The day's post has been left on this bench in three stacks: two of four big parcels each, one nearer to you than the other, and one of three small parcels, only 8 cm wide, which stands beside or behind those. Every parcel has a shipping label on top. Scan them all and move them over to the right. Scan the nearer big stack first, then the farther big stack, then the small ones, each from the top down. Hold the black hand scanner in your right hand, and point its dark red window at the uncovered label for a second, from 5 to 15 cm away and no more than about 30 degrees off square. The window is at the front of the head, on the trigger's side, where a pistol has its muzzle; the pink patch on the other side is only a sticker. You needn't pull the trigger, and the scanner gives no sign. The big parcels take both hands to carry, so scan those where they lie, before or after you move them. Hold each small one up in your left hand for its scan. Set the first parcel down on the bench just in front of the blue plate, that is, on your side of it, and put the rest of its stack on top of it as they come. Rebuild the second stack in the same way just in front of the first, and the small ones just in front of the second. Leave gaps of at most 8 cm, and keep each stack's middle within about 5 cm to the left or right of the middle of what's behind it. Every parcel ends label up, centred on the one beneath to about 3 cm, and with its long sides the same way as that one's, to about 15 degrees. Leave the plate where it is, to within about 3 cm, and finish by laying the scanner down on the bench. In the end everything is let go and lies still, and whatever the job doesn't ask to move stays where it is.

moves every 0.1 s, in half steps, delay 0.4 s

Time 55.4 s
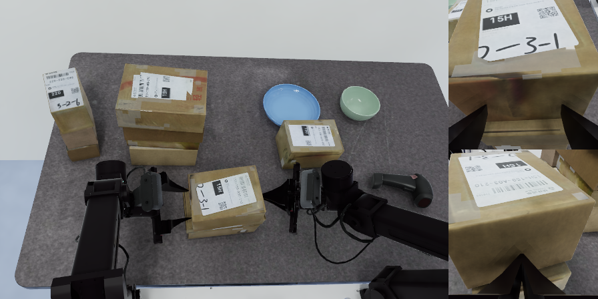C556 R541690342410539517515490598000 L499694334586546522515520403064

R485470483501490508500 L516464495503506484500
R485480485501490508500 L516474497503506484500
R485478487503490508500 L516474499505506484500
R485478487503490508500 L516472499507506485500
R485478487503490508500 L516472499507504485500
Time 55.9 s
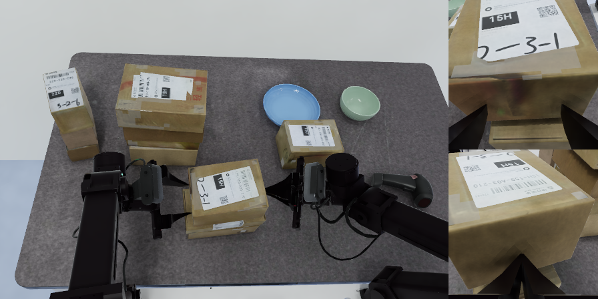C556 R542683343410540518516491598000 L499686334585547522514520403064

R485478487503490508500 L516472499507504485500
R485478487503490508500 L516474499505504484500
R485478487503490508500 L516476499503506484500
R485478487503490508500 L516476499503506484500
R485478487503490508500 L516474497505504484500
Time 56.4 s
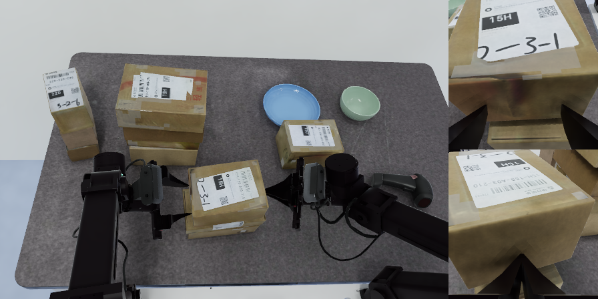C556 R541683342410541518515491598000 L499686333585547522514520403064

R485478487503490508500 L516474497505504484500
R485478487503490508500 L516476497503504484500
R485478487503490508500 L516476499503506484500
R485478487503490508500 L516476499503506484500
R485478487503490508500 L516476499505504484500
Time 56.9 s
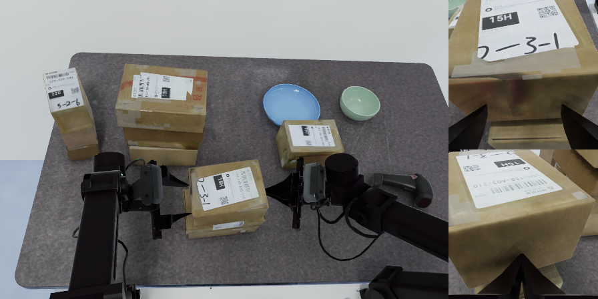C556 R541683342410540518515491598000 L499686334585547522514520403064

R485478487503490508500 L516474497505504484500
R485478487503490508500 L516474497505504484500
R485478487503490508500 L516476497503506484500
R485478487503490508500 L516476499503506484500
R485478487503490508500 L516474499503506484500
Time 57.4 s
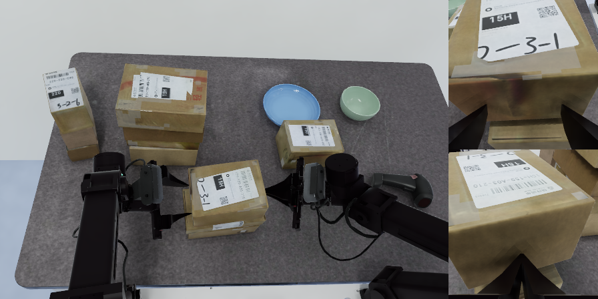C556 R541683342410540518515491598000 L499686334585547522514520403064

R485478487503490508500 L516474497505504484500
R485478487503490508500 L516474497505504484500
R485478487503490508500 L516474499505504484500
R485478487503490508500 L516476499503506484500
R485478487503490508500 L516476499503506484500
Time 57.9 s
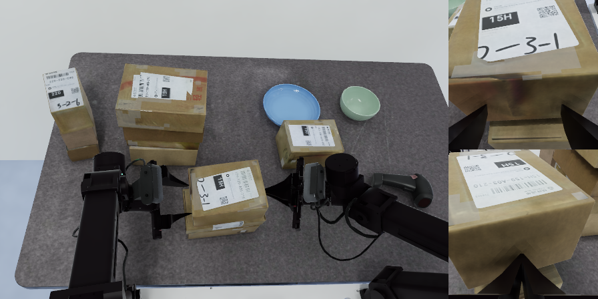C556 R541683342410540518515491598000 L499686334585548522514520403064

R485478487503490508500 L516474499505504484500
R485478487503490508500 L516474497505504484500
R485478487503490508500 L516474497505504484500
R485478487503490508500 L516476497503506484500
R485478487503490508500 L516476497503506484500
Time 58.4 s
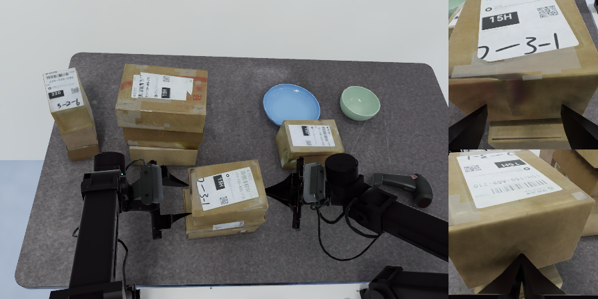C556 R541683342410540518515491598000 L499686334585548522514520403064

R485478487503490508500 L516476499503504484500
R485478487503490508500 L516474499505504484500
R485480487503490508500 L516474497505504484500
R485480487503490508500 L516476497503506484500
R485478487503490508500 L516476499503506484500
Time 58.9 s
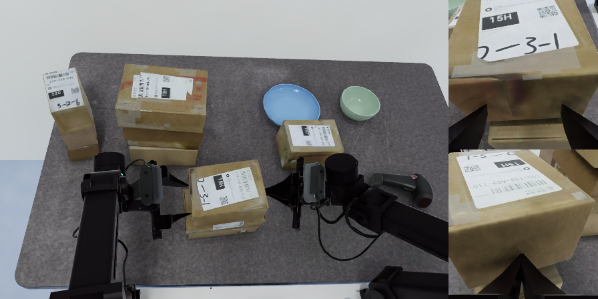C556 R541683342410540518515491598000 L499686334585547522514520403064

R485478487503490508500 L516476499503504484500
R485480487503490508500 L516474497505504484500
R485480487503490508500 L516474497505504484500
R485480487503490508500 L516476497505506484500
R487480487503490508500 L516476497503506484500
